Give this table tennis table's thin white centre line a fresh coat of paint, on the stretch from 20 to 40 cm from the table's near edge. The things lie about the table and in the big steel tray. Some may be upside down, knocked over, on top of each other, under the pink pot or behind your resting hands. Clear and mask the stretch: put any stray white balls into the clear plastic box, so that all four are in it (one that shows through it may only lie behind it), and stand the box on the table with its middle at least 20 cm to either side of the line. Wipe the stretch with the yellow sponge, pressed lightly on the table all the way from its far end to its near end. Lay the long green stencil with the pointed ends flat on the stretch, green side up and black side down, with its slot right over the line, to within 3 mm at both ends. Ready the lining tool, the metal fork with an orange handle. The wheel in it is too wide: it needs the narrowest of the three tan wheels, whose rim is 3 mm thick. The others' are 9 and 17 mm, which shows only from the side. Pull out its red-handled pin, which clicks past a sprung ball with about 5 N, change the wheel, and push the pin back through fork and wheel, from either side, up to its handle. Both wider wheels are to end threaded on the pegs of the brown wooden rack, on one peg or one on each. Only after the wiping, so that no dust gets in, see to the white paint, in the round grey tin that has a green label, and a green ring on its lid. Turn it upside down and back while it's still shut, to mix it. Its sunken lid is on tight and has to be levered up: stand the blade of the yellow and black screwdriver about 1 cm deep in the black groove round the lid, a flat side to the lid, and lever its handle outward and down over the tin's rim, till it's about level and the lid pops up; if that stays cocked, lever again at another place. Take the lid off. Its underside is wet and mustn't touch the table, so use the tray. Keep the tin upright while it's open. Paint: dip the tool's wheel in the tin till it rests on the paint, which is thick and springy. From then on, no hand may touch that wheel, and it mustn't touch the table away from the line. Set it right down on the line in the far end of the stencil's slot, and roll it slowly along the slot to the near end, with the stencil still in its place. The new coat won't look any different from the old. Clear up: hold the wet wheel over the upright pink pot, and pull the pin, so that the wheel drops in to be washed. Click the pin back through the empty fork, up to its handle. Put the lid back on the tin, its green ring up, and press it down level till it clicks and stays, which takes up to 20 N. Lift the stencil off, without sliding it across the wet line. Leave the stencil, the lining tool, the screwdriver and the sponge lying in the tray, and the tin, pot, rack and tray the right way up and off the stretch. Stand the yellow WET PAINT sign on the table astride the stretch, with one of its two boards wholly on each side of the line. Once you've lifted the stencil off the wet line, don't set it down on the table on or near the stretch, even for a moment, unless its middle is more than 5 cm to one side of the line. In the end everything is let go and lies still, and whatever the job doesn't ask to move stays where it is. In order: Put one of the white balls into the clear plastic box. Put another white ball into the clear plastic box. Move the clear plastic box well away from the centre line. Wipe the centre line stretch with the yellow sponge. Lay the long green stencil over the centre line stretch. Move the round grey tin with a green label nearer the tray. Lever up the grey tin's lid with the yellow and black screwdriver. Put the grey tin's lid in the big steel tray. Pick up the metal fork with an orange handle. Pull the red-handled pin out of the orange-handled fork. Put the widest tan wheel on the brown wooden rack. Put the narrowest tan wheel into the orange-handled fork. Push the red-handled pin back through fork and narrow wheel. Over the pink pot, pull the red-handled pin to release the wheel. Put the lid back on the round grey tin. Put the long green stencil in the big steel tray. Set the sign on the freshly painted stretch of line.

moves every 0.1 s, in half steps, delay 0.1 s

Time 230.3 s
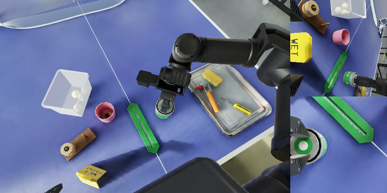C564 R523674321500600499530501595039e592590317 L445656242526555579595500468104e409552154

R509516495
R509518495
R509520495e504490500
R500500500500500500500
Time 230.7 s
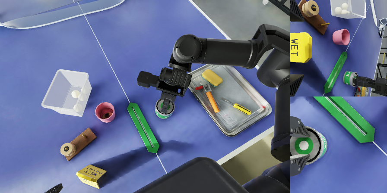C564 R523675321499600499529502596039e592590317 L445656242526555579595500468104e409552154

hold
hold
hold
R501478498
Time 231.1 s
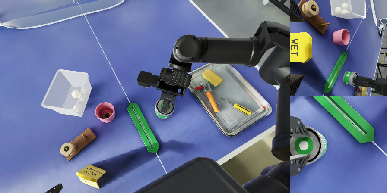C564 R523674321499600499530501595039e592587317 L445656242526555579595500468104e409552154

R502452496
R499434502
R500432504
R500458504
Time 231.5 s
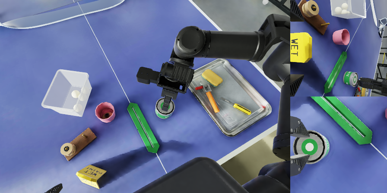C564 R523664320500600498529502596039e592583317 L445656242526555579595500468104e409552154

R500484504
hold
hold
hold
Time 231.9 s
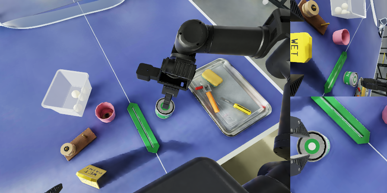C564 R523662321500600499530501596039e592580317 L445656242526555579595500468104e409552154

R480496487499512502534
R458492472498526504534
R437494454498538505526
R425496447499548506509
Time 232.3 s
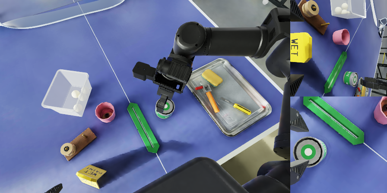C564 R515661316496600498547503588070e591580318 L445656242526555579595500468104e409552154

R432514441504550506500
R442532443508550506500
R456552441510548507500
R463560442513548506500
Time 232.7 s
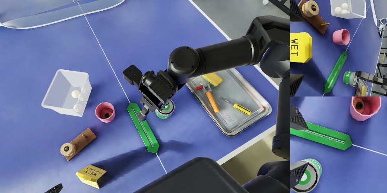C564 R502665308491599508577502564071e586584319 L445656242526555579595500468104e409552154

R474554447509538504500
R478546451505528504500
R488526473504516502500e470510504
R497512481e483494503
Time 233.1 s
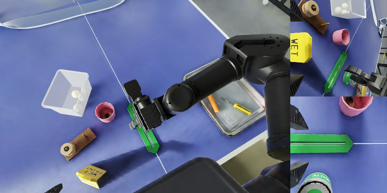C564 R498674300492598515589501545071e581591319 L445656242526555579595500468104e409552154

hold
hold
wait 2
R497518501
R497538503
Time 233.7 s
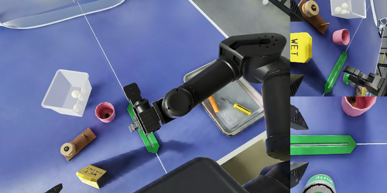C564 R498675300491598516589500545071e579591320 L445656242526555579595500468104e409552154

R499556502
R500562500498498499500
R502556501e487512499
R504548502e487508501
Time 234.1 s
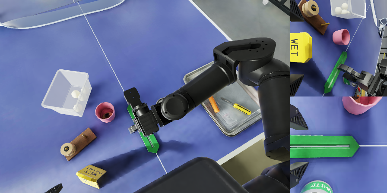C564 R497684300491598515589501546071e577594319 L445656242526555579595500468104e409552154

R500526504501500498470
R501510503501502498470
R500502500500502500477
R502502501500500500487
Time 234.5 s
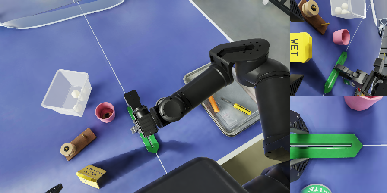C564 R497689301491598516589501546056e575595319 L445656242526555579595500468104e409552154

R503502499500500500487
R503502499500500500487
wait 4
R502474501
R502446501
R507414523
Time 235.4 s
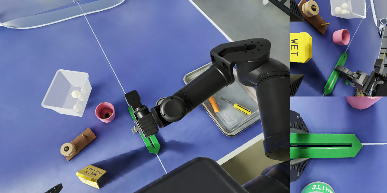C564 R498685300493599515589500546056e578592319 L445656242526555579595500468104e409552154

R521400542
R539394565
R547396571
R570418578503504503490
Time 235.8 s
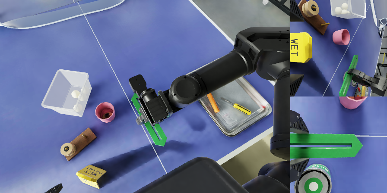C564 R506667309493599514588500547056e591583317 L445656242526555579595500468104e409552154

R589440575
R606468567
R610484562
R616498559
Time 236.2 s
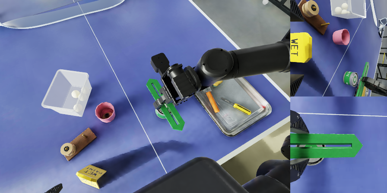C564 R526659321491599515588501547056e612580307 L445656242526555579595500468104e409552154

R618506555
R619512553
R619516551
R620520549
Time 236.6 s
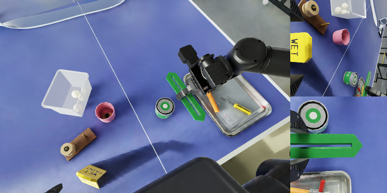C564 R550662331491599515588501547056e627582293 L445656242526555579595500468104e409552154

R619522547
R619524547
R619524547
R619522547502506501490
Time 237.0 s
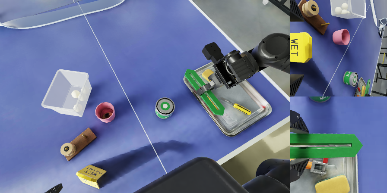C564 R574669339491599514589501547056e635584282 L445656242526555579595500468104e409552154

R619522547e518492464
R619522547e516488470
R624526540
R623526539
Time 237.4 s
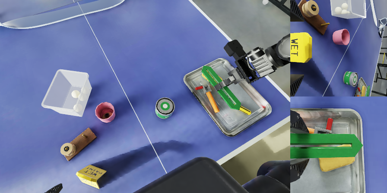C564 R598674348491598515589501545056e638584277 L445656242526555579595500468104e409552154

R619526542
R597538533
R575552523
R538552508
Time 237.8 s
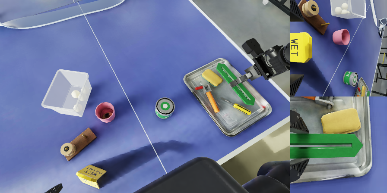C564 R618682355491598516590501545056e639584275 L445656242526555579595500468104e409552154

R513546501
R497526501500498500517
R500510500500500500517
R499498502502500501515
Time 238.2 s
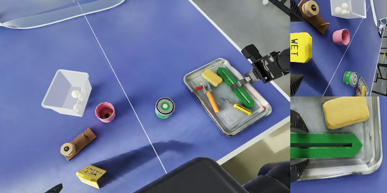C564 R620688355491598516589501545066e638584276 L445656242526555579595500468104e409552154

R499498502500500500506
Re498490504
hold
hold
